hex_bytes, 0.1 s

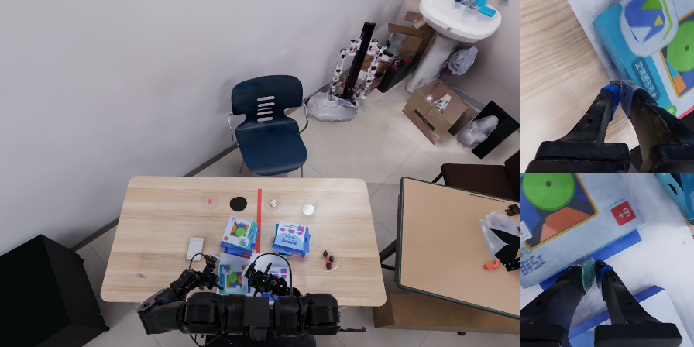R -42 1353 271, -54 79 30, 46 -3 89, 0. L -184 1349 268, 39 90 19, 83 -25 -49, 0. Camera 1370, 0 86 50, 100 0 0

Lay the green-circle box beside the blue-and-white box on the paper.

7F97F57FF804802809FFF7F97FF8028067E8806FFF
